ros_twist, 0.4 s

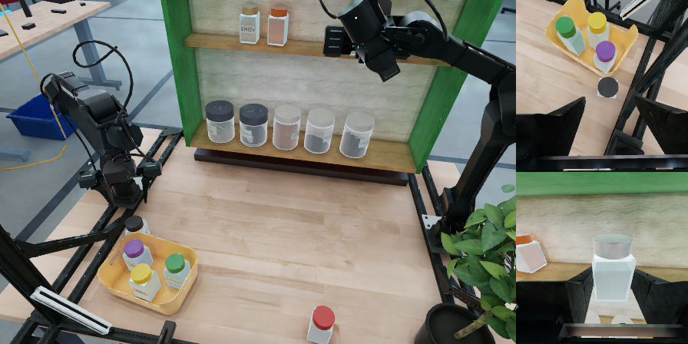R 196 -154 476, 99 7 -12, 7 -100 1, 44. L -108 371 133, -39 -18 -90, -41 91 -1, 74. Camera -593 -34 717, 74 11 -66, 16 -99 1

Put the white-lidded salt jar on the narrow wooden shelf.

right_twist: {linear: {x: 0.048, y: 0.000, z: -0.001}, angular: {x: 0.00, y: 0.00, z: -0.06}}
right_gripper: {position: 0.026}
left_twist: {linear: {x: 0.000, y: 0.000, z: 0.000}, angular: {x: 0.00, y: 0.00, z: 0.00}}
left_gripper: {position: 0.074}
